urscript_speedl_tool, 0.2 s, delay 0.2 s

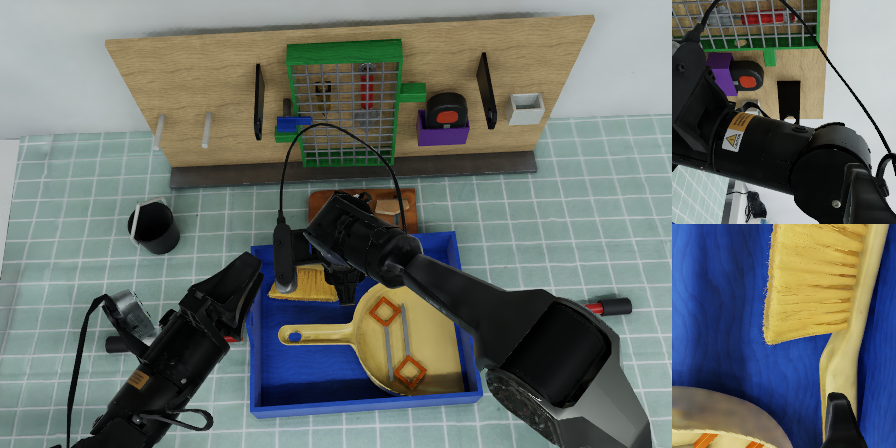R -20 777 331, 1 97 24, -7 -24 97, 35. L -112 547 219, 52 9 85, 9 -99 6, 25. Camera 858, -4 89 45, 100 4 0

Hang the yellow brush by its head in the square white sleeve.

speedl(in_tool([0.000, -0.001, -0.001, 0.00, 0.00, 0.00]), a=5) # right
rq_move(167) # right
speedl(in_tool([0.000, 0.000, 0.000, 0.00, 0.00, 0.00]), a=5) # left
rq_move(188) # left
